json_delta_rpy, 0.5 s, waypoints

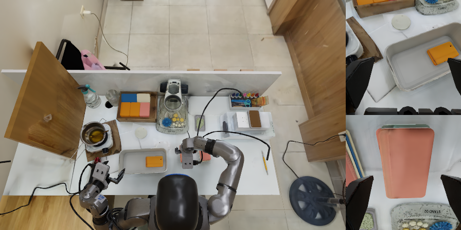R 244 -45 78, -1 0 -100, -5 100 0, 75. L 158 272 185, 72 -34 -60, -37 -92 8, 82. Camera 67 27 1037, 37 -1 -93, 1 -100 1

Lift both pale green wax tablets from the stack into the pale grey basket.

{"right": {"position": {"x": 0.0, "y": -0.8, "z": -36.9}, "rotation": {"roll": -0.2, "pitch": -0.1, "yaw": 0.1}, "grip": 0.93}, "left": {"position": {"x": 0.0, "y": 0.1, "z": 0.1}}}
